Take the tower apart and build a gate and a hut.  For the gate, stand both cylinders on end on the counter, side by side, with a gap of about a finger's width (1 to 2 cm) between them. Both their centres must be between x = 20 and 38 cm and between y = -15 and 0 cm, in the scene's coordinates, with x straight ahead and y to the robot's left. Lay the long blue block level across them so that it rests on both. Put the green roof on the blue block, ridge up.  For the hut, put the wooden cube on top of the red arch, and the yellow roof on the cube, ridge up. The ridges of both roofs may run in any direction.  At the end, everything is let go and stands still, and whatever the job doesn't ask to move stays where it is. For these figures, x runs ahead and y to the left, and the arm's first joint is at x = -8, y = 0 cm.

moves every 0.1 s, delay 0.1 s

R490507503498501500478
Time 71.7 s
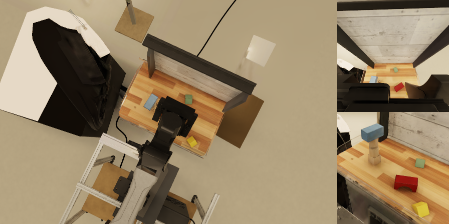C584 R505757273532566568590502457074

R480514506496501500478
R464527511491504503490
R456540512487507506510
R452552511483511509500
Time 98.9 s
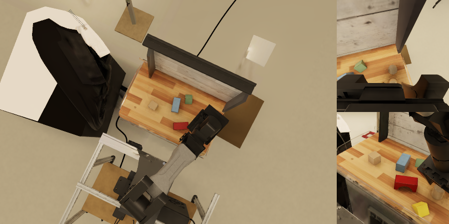C584 R533806262535583543577501436053

R459451521507479495500
R442476525506473496500
R435496524505470498500
R440512520505472499500
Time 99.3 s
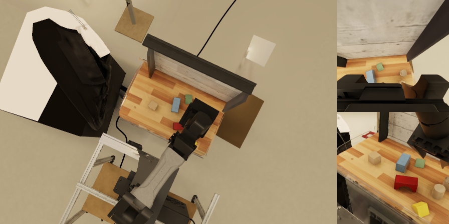C584 R522792271530576557588500453053

R448515522507475498500
R465508523509481497500
R478502523510486496500
R492496519509491496500
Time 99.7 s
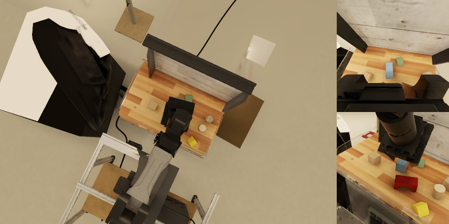C584 R506800274515577563597502475053

R498496514507494496500
R499497509504496498500
R498499505502498499500
R497500503
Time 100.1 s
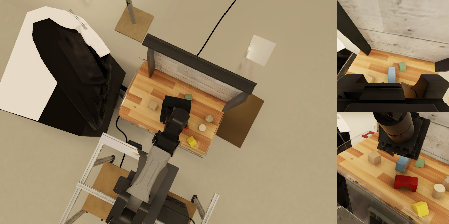C584 R505799279513571569598501481053

R497500501
R497500501
R497501500
R497501500
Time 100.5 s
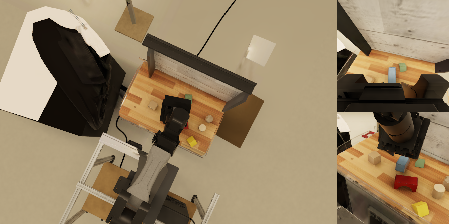C584 R505799279513571569598501481053

R498500500
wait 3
R501500509
R503502518500501499500
R504505523
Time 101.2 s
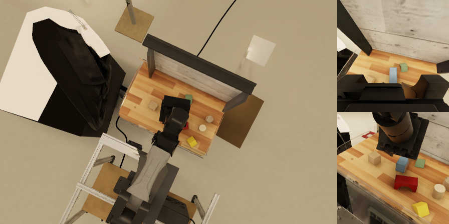C584 R504800279511572569598501483053

R508503526502502499500
R510503520504503498500
R511506515504504498500
R509508511504504498500
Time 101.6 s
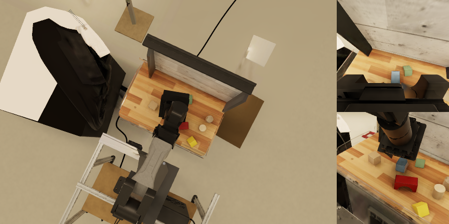C584 R503805284510573568599501484053

R507512507503503498500
R505512503501503499500
R504509502
R504504502501503499500
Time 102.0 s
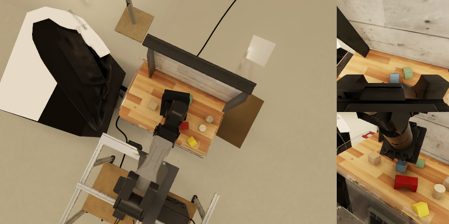C584 R504809286511572569599501484053

R504501502501503499500
R503501501
R503501500
R503501500
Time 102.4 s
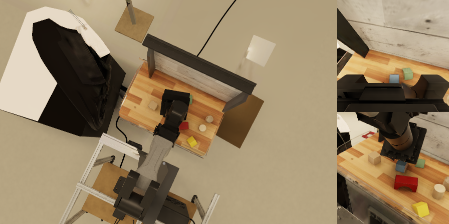C584 R505809286511571570599500484053

R502501500
R502501500
hold
hold
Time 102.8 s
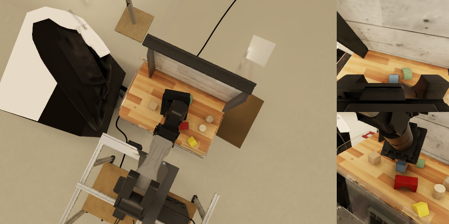C584 R505809286513571569598500482053

hold
hold
hold
R500499500501499500460
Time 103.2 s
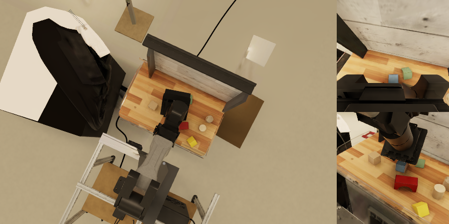C584 R505809286513571569598500481053

R500499500501499500460
R500500500500500500461
R501500500500500500475
R500500500500500500475
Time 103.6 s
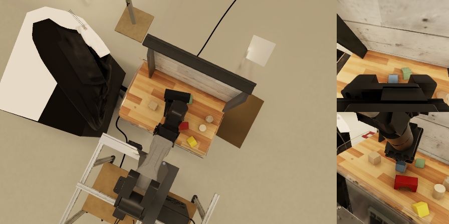C584 R505809286513571569598500481026

R500500500500500500475
R501489499
R502478498
R505459495500503500490
R507441494501506500490
R521436483502513499490
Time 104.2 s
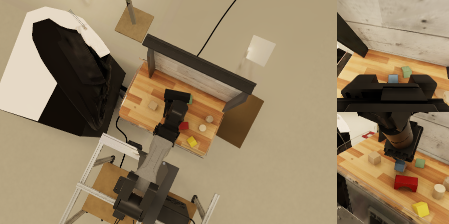C584 R505806285513572568598501481026

R534443468502520499490
R544465451499526501490
R546482443496529503490
R544493447496526503490
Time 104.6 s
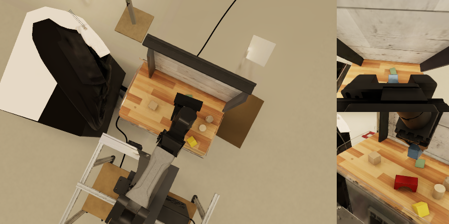C584 R516789278528568568593500462026

R542498451497524502490
R532502464499518501490
R522505475500512500490
R510505487500507500490
